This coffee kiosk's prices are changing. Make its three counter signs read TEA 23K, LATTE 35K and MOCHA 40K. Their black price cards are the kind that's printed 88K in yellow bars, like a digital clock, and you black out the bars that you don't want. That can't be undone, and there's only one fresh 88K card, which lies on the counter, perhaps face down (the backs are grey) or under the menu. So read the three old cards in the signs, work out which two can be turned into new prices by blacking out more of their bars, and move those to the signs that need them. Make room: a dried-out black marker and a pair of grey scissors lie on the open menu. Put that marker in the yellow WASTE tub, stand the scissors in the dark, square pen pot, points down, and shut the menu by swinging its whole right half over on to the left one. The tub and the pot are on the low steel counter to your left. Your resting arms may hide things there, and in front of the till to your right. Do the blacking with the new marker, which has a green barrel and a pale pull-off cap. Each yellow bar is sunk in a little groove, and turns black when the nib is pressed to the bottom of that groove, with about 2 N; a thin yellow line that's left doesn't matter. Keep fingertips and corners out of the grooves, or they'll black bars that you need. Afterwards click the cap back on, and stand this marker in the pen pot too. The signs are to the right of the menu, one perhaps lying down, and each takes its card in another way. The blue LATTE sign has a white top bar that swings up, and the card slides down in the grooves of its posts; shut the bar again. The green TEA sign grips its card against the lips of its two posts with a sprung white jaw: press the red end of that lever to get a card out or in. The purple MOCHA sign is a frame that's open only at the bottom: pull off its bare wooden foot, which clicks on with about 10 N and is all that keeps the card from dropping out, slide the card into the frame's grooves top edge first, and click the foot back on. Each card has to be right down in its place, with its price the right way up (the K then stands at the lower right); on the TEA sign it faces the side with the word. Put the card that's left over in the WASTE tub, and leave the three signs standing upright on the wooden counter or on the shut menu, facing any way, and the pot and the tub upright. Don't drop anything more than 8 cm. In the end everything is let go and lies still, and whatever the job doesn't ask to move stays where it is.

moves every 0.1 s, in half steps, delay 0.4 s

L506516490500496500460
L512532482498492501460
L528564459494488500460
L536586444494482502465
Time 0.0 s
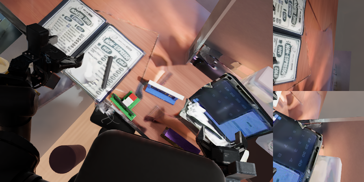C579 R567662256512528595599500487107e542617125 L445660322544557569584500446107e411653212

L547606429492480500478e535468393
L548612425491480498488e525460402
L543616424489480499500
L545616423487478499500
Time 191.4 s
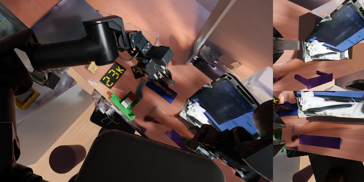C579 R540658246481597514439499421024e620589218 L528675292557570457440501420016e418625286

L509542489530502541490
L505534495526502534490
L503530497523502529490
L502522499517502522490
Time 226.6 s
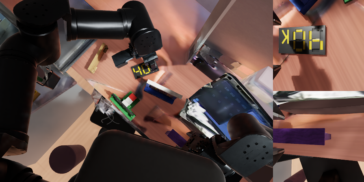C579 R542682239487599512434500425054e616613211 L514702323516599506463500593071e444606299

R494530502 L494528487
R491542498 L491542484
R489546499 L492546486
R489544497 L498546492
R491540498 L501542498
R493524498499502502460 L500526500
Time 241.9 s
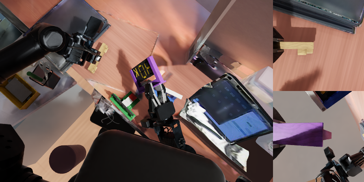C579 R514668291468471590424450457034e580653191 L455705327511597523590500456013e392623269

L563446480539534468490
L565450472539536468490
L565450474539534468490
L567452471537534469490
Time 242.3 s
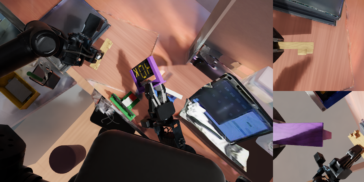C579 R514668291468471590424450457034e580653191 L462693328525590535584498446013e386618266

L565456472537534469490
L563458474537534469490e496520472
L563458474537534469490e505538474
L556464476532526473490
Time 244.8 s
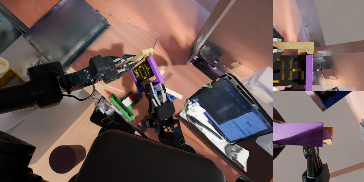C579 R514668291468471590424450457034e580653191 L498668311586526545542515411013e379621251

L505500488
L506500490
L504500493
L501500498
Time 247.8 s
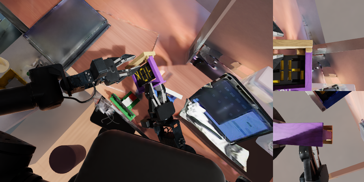C579 R513668291468471590424450457034e580653191 L498668309586526544542514410033e379620251

L492502494
hold
hold
hold
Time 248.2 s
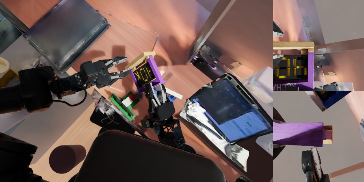C579 R513668291468471590424450457034e580653191 L491666306586526544542515410033e375613251

L514506506
L529510515
L539510520
L539510520
L524504512501500498467
L508500506501500498467
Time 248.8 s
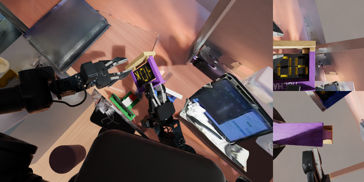C579 R514668291468471590424450457034e580653191 L493667306586527544541514410033e375614251

L501502502500500500478
L500504500500500500486
L500502500500500500486
L500502500500500500486
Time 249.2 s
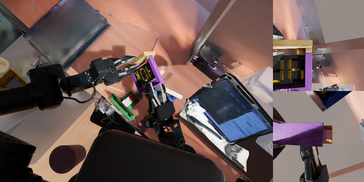C579 R514668291468471590424450457034e580653191 L498668309586525544542515410018e379621251

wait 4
L501502498
L503502495
L502502493
L504502491
L505502488
L505504488
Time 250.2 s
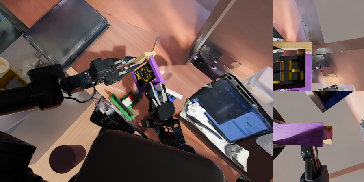C579 R514669291468471590424450458034e580653191 L499668309586525544542515410014e379622251

L506504486
L506502486
L505502488
L504500491
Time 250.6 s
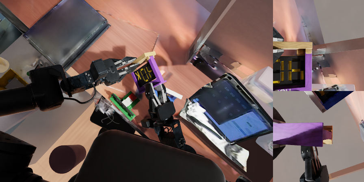C579 R514669291468471590424450458034e580653191 L499668309586525545542516411014e379622250

L502500493
L501500498
hold
hold
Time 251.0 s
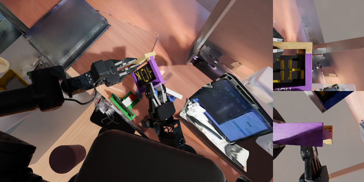C579 R514669291468471590424450458034e580653191 L499668308586525545542515411013e380622250

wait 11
L499500498
L500498500
L500498500
L499500502
hold
hold
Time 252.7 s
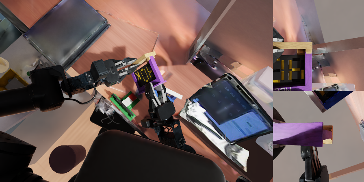C579 R514669291468471590424450457034e580653191 L499668308586525544542515410013e380622250

hold
hold
L500500500501500502521
L499500498501500502521
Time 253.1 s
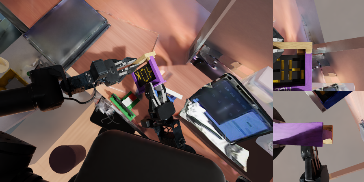C579 R514669291468471590424450457034e580653191 L499668308586525544541515410013e380622250

L501498498500500500518
R514510505 L503496497499500498506
R511508503 L487490489
R507504502 L469486479
R504504501 L463486479
L465488479
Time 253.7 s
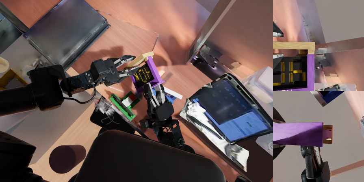C579 R512667291467470590425450456034e579653191 L498669309586526544542515410032e379621250

L482492486
L495498495
L502496499
L502496499
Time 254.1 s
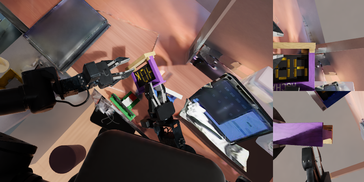C579 R513668291468471590425450457034e580653191 L493667306586525544542514410033e376615250

L502496499
L502496499
L502496499
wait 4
R499496511490500501490
R500492521480500501490
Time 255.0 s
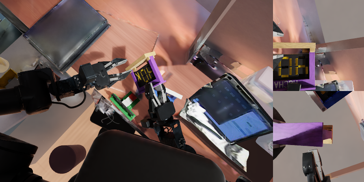C579 R514668291468471590424450457034e580653191 L491666305586526544541515410033e374613250

R501482535463502502490
R501480548451502501490
R502474551448502500490
R505478557448504498490
R506482559448508498490
R506486560449510495490
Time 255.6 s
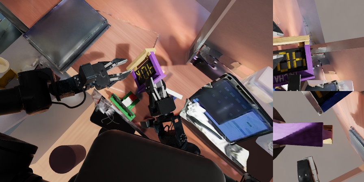C579 R514670296470493595424441472034e586649192 L491666305586526544542514410033e374613250

R505490555457508495490
R506490550463508494490e478500564
R506500544465508493490e471502560
R504502545467510495490
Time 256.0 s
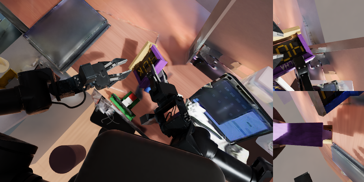C579 R516671306476535590423437504034e593644201 L491666305586526544542514410033e374613250

R509512549461514492490
R511516555452516491490
R512512559449520489490
R513510561449522489490
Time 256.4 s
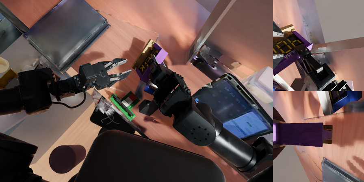C579 R517674314483562576421445528034e589644215 L491666305586526544542514410033e374613250

R514512556451524489490
R517512553453528486490
R512512544461524488490
R508510537470520490490e447436573
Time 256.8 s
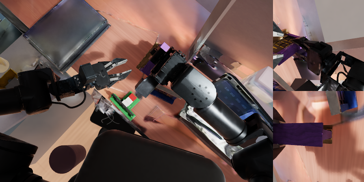C579 R521680322497587549424467555034e579640232 L491666305586526544542514410033e374613250

R506518523482512495490e472448549
R509522518494506493490
R504530505
R498532501
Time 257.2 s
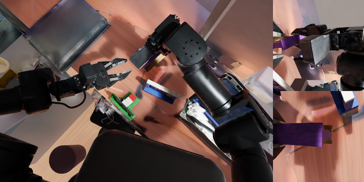C579 R524685330510598517434494575034e566633248 L491666305586526544542514410033e374613250

R498518499e500490506
R499508496e504490507
R499504498
R501504498
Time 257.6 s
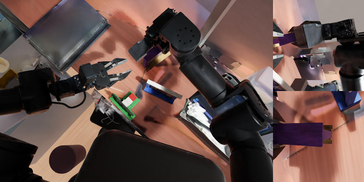C579 R525690333513598511438499579034e562627253 L491666305586526544542514410033e374613250

R501504498
R501504496
R501504498
R501504498
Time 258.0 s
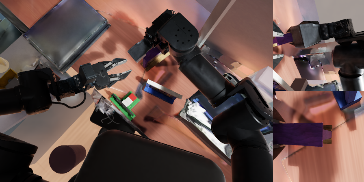C579 R525691333513598512438499578034e562626254 L491666305586526544542514410033e374613250

R501504498
R501504498
R501504498
R501504498
R501504498
R501502498498500499525
R501500498498500499525
R499498498500500500522
R497494503501500502507
R496478501
R496462501
R496434501e532472510
R503418495e543464513
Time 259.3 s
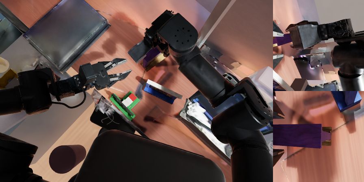C579 R525692332514598510438501578057e562626254 L491666305586526544542514410033e374613250

R516410489505498496500
R517414479
R513436480
R509454489e538464504
